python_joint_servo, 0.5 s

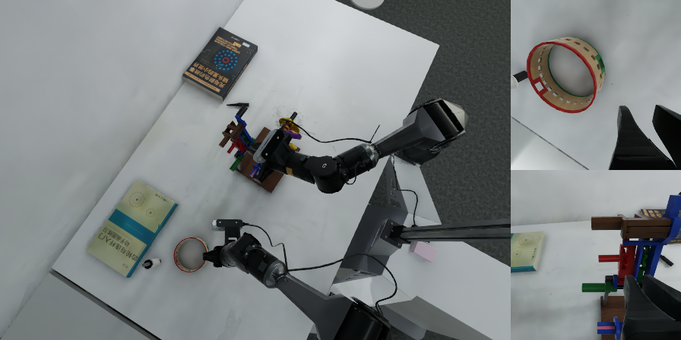R joints 54 119 -105 -60 57 84, 442 40 226, 85 -5 -53, -7 -100 -1, 12. L joints -3 104 -65 21 45 40, 378 328 71, 22 27 -94, -82 -47 -33, 29. Camera 321 237 876, 13 -22 -97, -87 -49 0
right.servo_j([0.943, 2.081, -1.841, -1.039, 0.996, 1.458])
right.gripper.move(0.012)
left.servo_j([-0.046, 1.822, -1.141, 0.361, 0.787, 0.694])
left.gripper.move(0.029)

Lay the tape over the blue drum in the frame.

left.servo_j([-0.112, 1.829, -1.067, 0.823, 0.774, 1.009])
